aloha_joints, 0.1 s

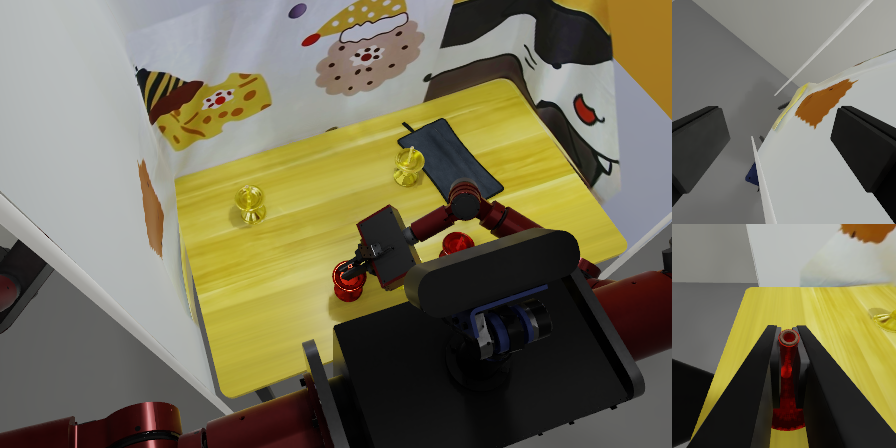R joints 127 -100 49 69 -119 64 -53, 315 34 133, 0 85 -53, 100 0 0, 7. L joints -76 12 33 -115 80 -93 108, 351 507 428, 58 1 -82, 49 -80 34, 78. Camera -89 196 1169, 44 -15 -88, -32 -95 0
[-1.333, 0.202, 0.578, -2.011, 1.401, -1.630, 1.887, 1.00, 2.224, -1.752, 0.862, 1.204, -2.078, 1.119, -0.916, 0.09]

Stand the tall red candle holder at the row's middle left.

[-1.333, 0.202, 0.578, -2.011, 1.401, -1.630, 1.887, 0.99, 2.213, -1.752, 0.862, 1.193, -2.078, 1.106, -0.925, 0.09]
